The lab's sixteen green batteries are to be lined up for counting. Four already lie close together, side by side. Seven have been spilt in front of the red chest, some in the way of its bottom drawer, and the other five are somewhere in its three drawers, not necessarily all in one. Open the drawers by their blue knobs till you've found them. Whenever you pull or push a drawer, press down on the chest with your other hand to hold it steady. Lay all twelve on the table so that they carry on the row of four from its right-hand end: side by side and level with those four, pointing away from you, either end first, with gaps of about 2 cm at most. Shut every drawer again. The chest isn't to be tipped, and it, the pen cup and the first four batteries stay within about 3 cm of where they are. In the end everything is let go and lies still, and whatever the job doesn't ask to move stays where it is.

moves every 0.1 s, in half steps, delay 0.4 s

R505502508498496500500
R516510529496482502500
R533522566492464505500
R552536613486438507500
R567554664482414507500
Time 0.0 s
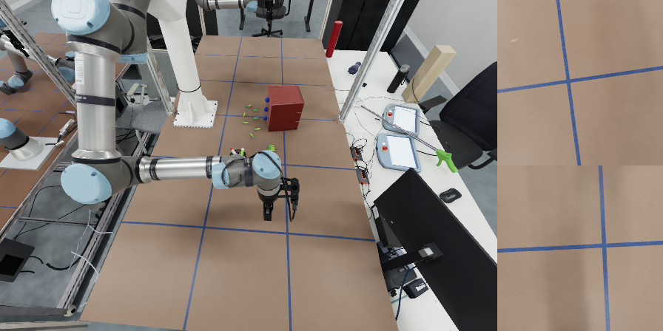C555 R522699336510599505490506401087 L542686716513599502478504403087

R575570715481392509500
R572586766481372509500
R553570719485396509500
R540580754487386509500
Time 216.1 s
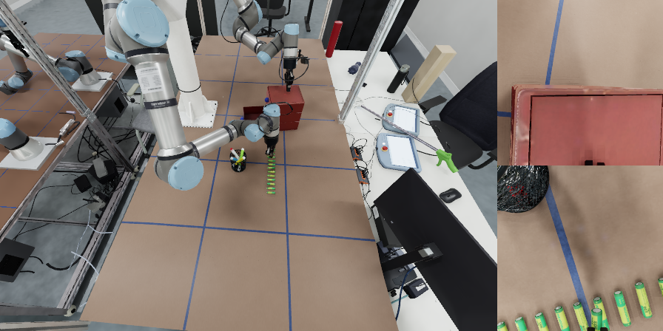C555 R533742429508600494534503594009 L560700523504590457509457410008

R482514291502470494492
R475510313502472494492
R476506355502478496492
R481504405502486498492
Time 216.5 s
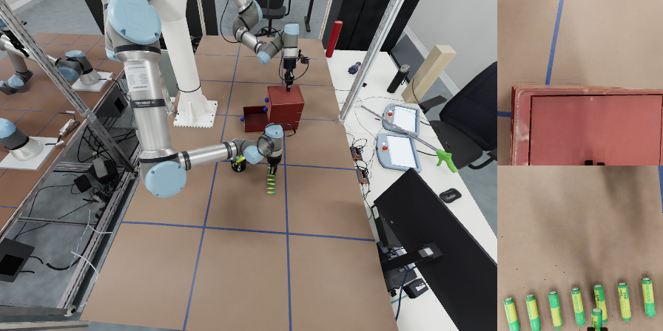C555 R536745402511599496521501598009 L560700523504590457509457410008

R488502445500492498492
R494502472
R497502488
R500502494
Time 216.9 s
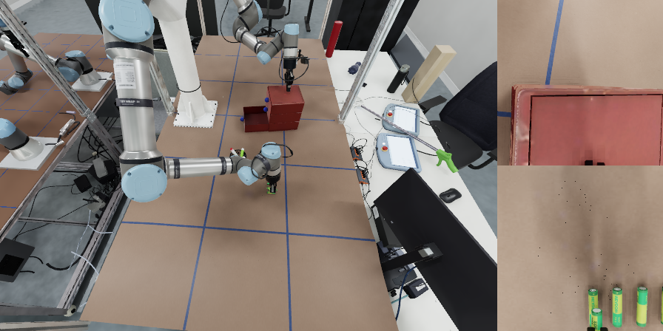C555 R534747380513599498509500600009 L560700523504590457509457410008

hold
hold
hold
hold
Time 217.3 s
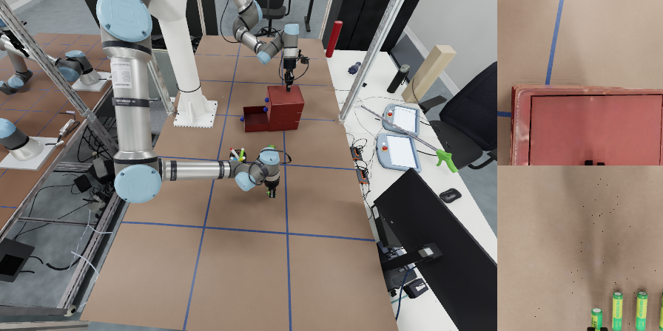C555 R533747375514599499507500600009 L560700523504590457509457410008

R500512502
R498524504
R498528506
R499534508
R498536506
R498530506
R500522504
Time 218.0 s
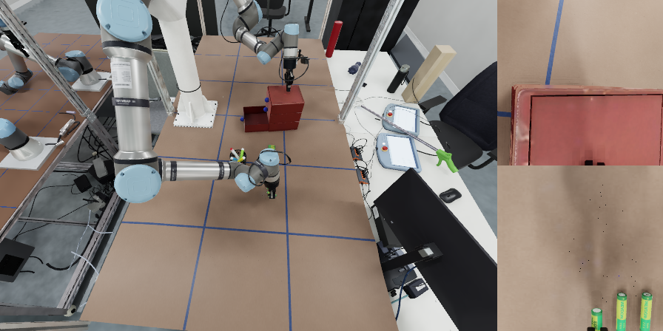C555 R533748374514599498507501600009 L560700523504590457509457410008

R500514504502500502514
R500508504502500502507
R500504504502500502507
R498502504500500500507
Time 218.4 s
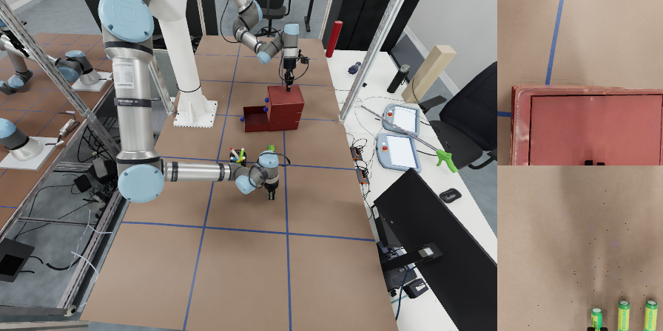C555 R532752374514599498507501600009 L560700523504590457509457410008

R500476504
R500450504
R492420527
R481398547500498498500
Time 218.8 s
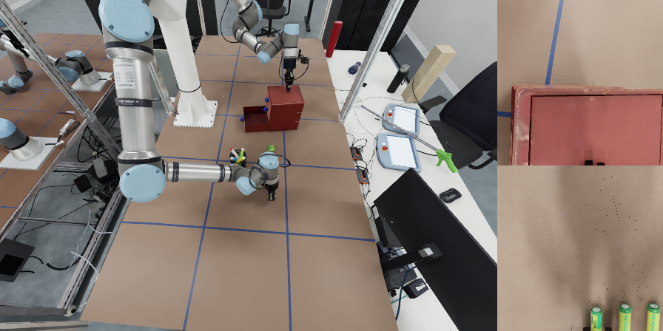C555 R532753374514599499507500600017 L560700523504590457509457410008

R467390578
R459388603500496496500
R452392620500494496500
R447396632500494494500
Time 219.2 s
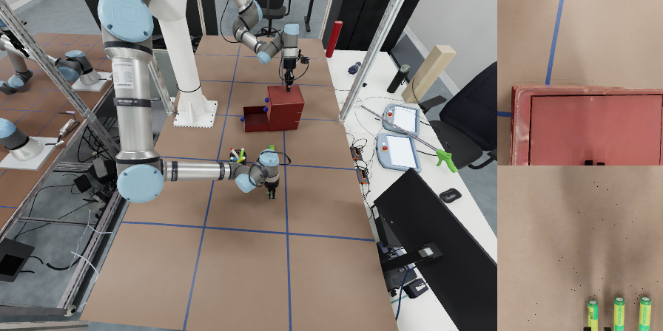C555 R532748376514599499507500600015 L560700523504590457509457410008

R443398636500494494500
R443398638500494494500
R443398640500494494500
R443398640500494494500
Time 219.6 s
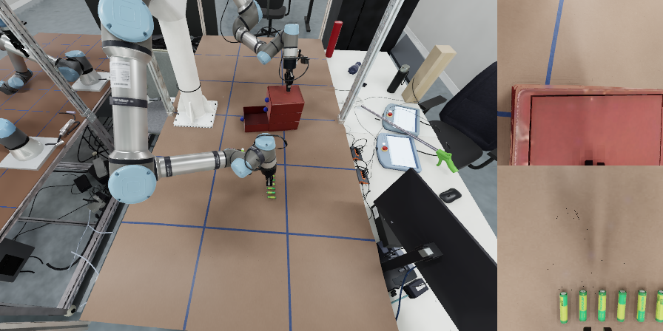C555 R528735387515599499505500600015 L560700523504590457509457410008

R443398640500496496500
R441398640500496496500
R445404630500496496500
R448410624502496496500
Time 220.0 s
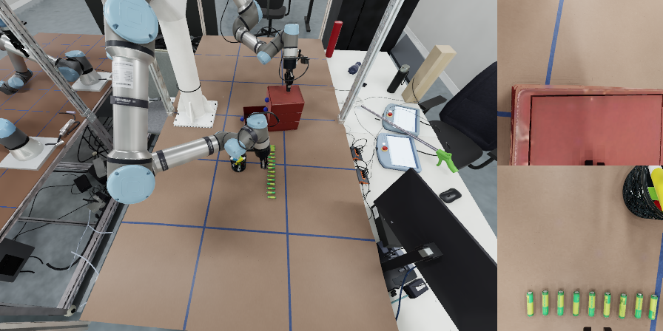C555 R522723403518598500503500600015 L560700523504590457509457410008

R462434589
R474458560
R484476533
R491488519
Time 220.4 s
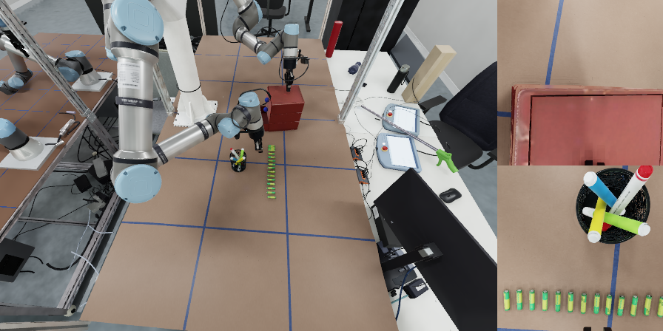C555 R515711420520598500501500600015 L560700523504590457509457410008

R495494510
R496496506
R498498504
hold
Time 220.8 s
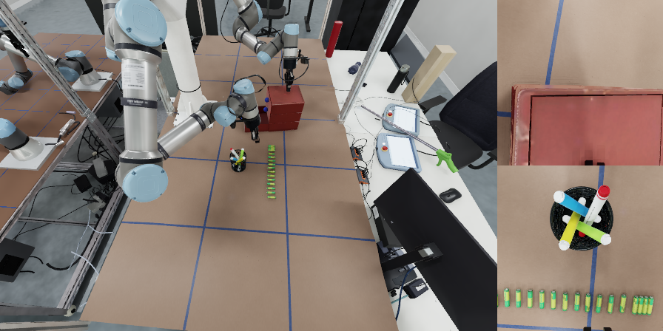C555 R512705428521598501500499600015 L560700523504590457509457410008

hold
R499510518498498498500
R500534560496498498500
R493570627494494496500
R476608704492492495500
R476594682494494494500
R446610738493492492500
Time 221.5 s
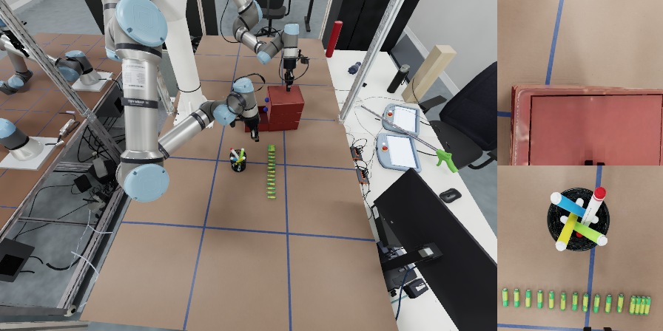C555 R512704430521598501500499600015 L560700523504590457509457410008

R450582684496494494500
R416592738499492492500
R428568683500494494500
R390572732503492492500
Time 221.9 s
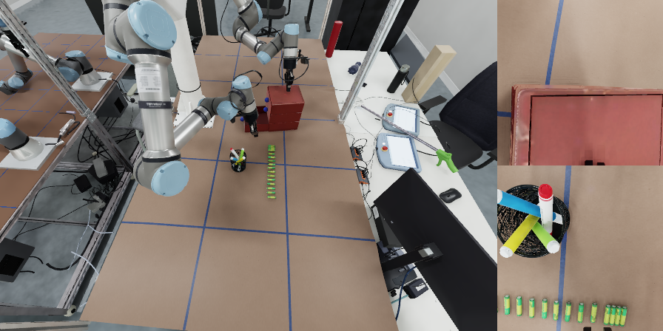C555 R510714448523597498497502600015 L560700523504590457509457410008

R410550679504494494500
R378550711505494492500
R366540710507494491500
R389530666506496494500
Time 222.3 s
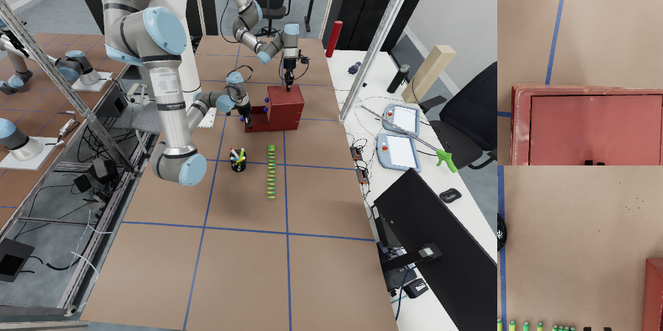C555 R503725474526597498494504600015 L560700523504590457509457410008

R405520635506496496500
R438510584
R461506551
R478504528
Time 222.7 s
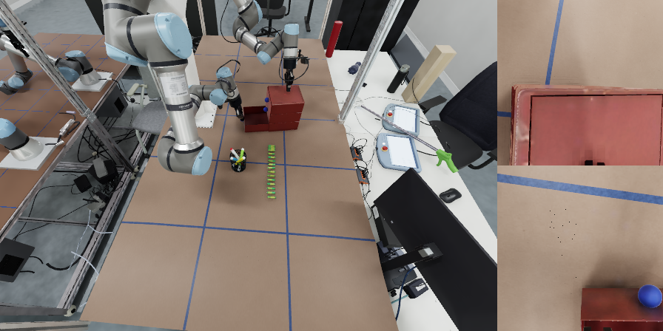C555 R489731498529596501492502600015 L560700523504590457509457410008

R489502513
R494502506
hold
hold
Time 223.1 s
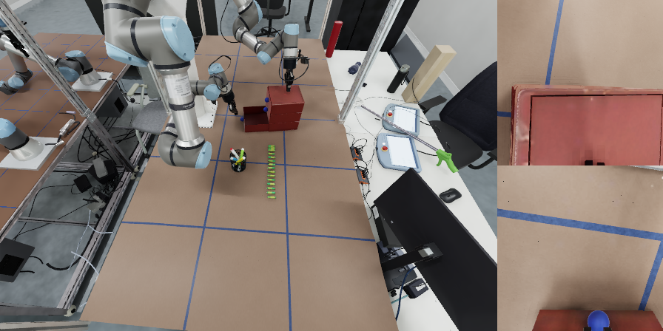C555 R481732511530595503491500600015 L560700523504590457509457410008

hold
hold
R500514500
R500526500
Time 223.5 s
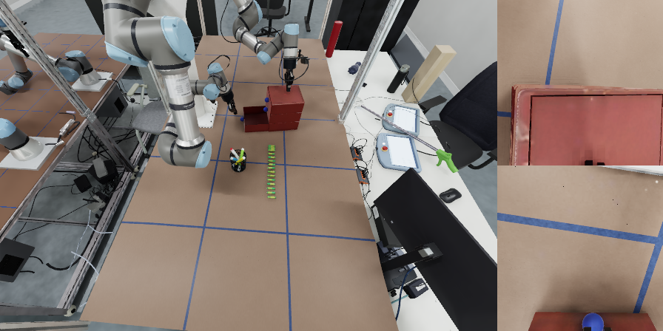C555 R480733512530595503490500600015 L560700523504590457509457410008

R502536500
R502542500
R502542498
R502544498
R502546498
R502548498
R502550500
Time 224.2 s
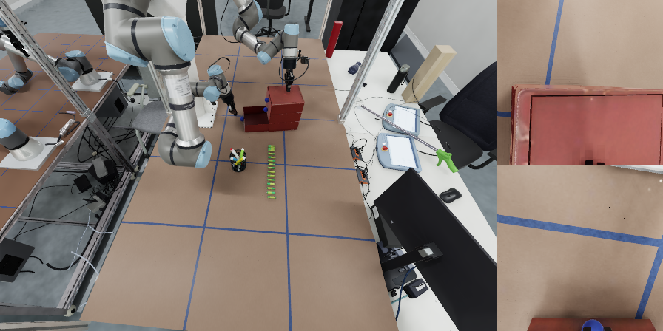C555 R480736512530595503490500600015 L560700523504590457509457410008

R502546500
R510538499
R516530499
R528520500500500496500
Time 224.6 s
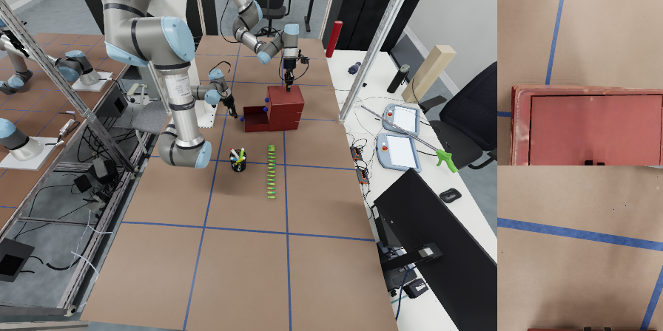C555 R480742512530595503490500600015 L560700523504590457509457410008

R538512503501500492500
R546506505501500488500
R550502505501500486500
R552500504501500486500
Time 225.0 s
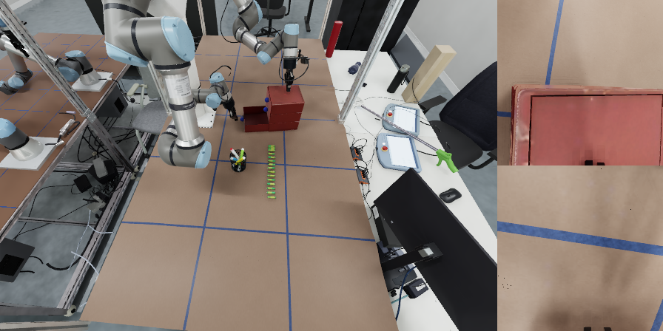C555 R481747512530595503490500600015 L560700523504590457509457410008

R552498504501500486500
R544498503501500488500
R544498503501500488500
R546496503501500488500
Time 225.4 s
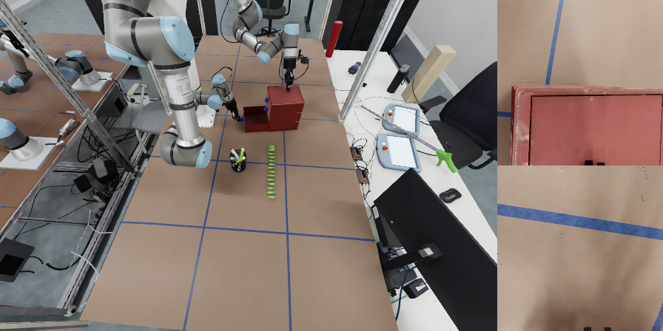C555 R485748513534594503490500600015 L560700523504590457509457410008

R548496505501500486500
R552496504503500486500
R554498504503500486500
R554498504503500486500
